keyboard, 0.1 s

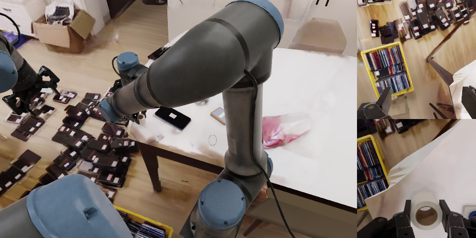R -170 781 624, 0 100 0, 58 0 81, 38. L -415 528 480, 3 99 15, 56 -14 82, 87. Camera 818, 0 78 62, 100 1 0

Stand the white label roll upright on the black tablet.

R> r4 x38
